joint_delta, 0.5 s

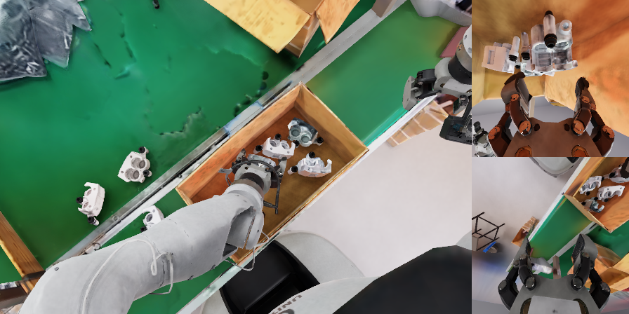R joints 104 -51 -128 -119 -107 -31 -49, 212 -454 292, -11 13 -99, 75 66 0, 89. L joints -2 -97 43 -87 151 -26 -9, 344 -175 95, 34 -61 -72, 83 56 -8, 88. Camera 229 -9 958, 18 -13 -98, -60 -80 0

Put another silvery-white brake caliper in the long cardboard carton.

R500500500500500500500499 L312597405333394475660501
